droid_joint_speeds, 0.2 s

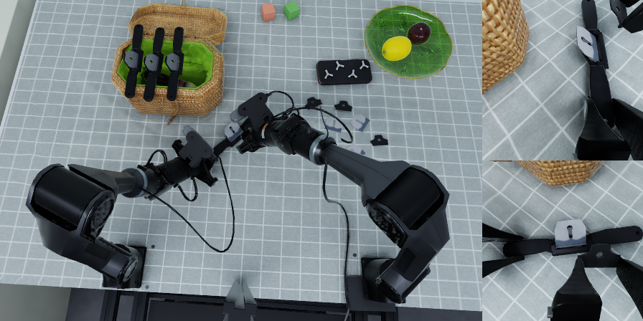R joints 42 113 -69 0 24 3, 333 15 50, 36 31 -88, 63 -77 -2, 43. L joints -23 98 -21 26 -30 -9, 277 123 13, 52 -48 -71, -69 -73 -1, 24. Camera -4 32 878, 30 1 -95, 5 -100 0

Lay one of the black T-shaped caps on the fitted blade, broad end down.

[0.12, 0.06, 0.10, -0.03, -0.41, -0.07, 0.62, 0.00, 0.00, 0.00, 0.00, 0.00, 0.00, 1.00]
